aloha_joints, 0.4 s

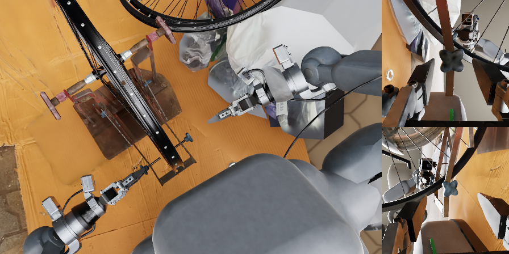R joints -51 25 -37 87 92 -23 -52, 255 -125 230, 9 96 -27, 14 -28 -95, 61. L joints 71 -42 10 -74 -78 35 66, 230 94 212, 15 -99 -3, -1 -3 100, 44. Camera 98 27 1428, 14 -8 -99, -50 -87 0
[1.235, -0.738, 0.182, -1.294, -1.361, 0.603, 1.156, 0.43, -0.883, 0.445, -0.644, 1.510, 1.614, -0.409, -0.900, 0.60]

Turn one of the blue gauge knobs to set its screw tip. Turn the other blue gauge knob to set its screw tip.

[1.216, -0.723, 0.215, -1.299, -1.220, 0.241, 1.208, 0.18, -0.880, 0.441, -0.647, 1.517, 1.616, -0.409, -0.902, 0.61]
